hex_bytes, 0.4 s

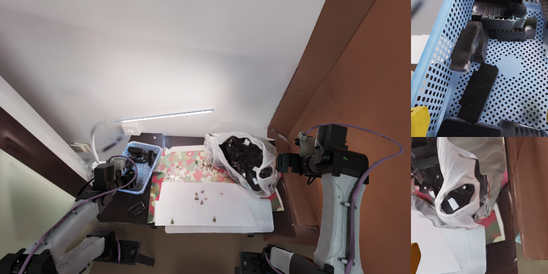R 327 544 311, 5 88 47, 99 0 -11, 94. L -370 756 375, -8 69 72, 100 5 5, 85. Camera 851, 1 78 63, 100 -2 0

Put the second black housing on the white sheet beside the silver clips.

8008008008008008000008587CE94273783C8931B7
